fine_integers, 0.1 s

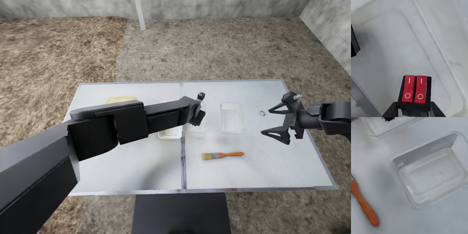R 455 -299 195, 34 54 -77, 85 -53 -1, 99. L 538 -53 45, 16 -21 -97, -52 -85 9, 25. Base. Camera 220 27 640, 49 1 -87, 0 -100 -1
45489,-29931,19473,-23426,-12922,-8457,9912,53848,-5347,4488,28593,-7963,3127,2477,0,0,0

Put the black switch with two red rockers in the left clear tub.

45478,-29917,19471,-23418,-12937,-8433,9897,53848,-5347,4488,28590,-7964,3136,2298,-1,1,5
